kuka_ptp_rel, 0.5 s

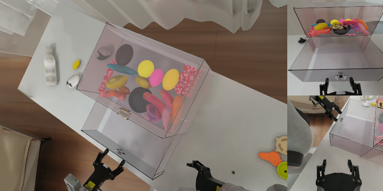R joints -17 70 -45 -125 12 5 22, 129 -69 122, 4 78 -63, 100 -5 1, 68. L joints 68 18 -4 -115 -3 -10 -15, 151 216 84, 74 -34 -58, -42 -91 0, 69. Camera 300 -198 847, 10 38 -92, 5 -93 -37

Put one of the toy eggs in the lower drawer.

R: GRIP(69.4)
L: PTP_REL {A1 3.23, A2 10.90, A3 -20.41, A4 -12.18, A5 -14.96, A6 19.26, A7 -9.92}
L: GRIP(69.4)
